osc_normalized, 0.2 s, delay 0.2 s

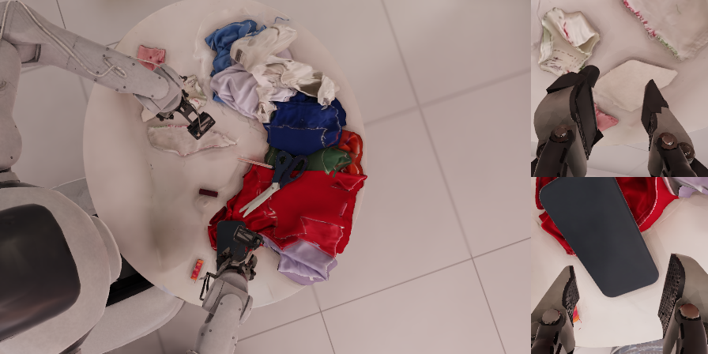R 335 -132 111, 18 33 -93, 68 -73 -12, 62. L 315 300 134, 0 0 -100, -90 -43 0, 29. Camera 440 -58 1575, 3 7 -100, 93 -36 0

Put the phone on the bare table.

[-0.029, 0.000, -0.029, 0.026, -0.054, 0.103, -0.40, 0.000, 0.000, 0.000, 0.000, 0.000, 0.000, 0.52]
